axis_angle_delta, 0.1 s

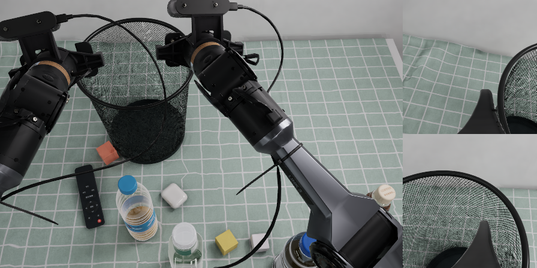R 510 17 328, 84 20 -50, 15 -98 -13, 57. L 476 230 333, 85 11 -52, 17 -98 7, 58. Camera 15 15 813, 53 -2 -85, -3 -100 0

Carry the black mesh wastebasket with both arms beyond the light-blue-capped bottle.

right position: 0.0 0.0 0.3; rotation: 0.77 -0.54 -0.34 0.5; gripper: 5.8
left position: 0.0 0.0 0.1; rotation: -0.96 0.11 0.24 0.3; gripper: 5.8
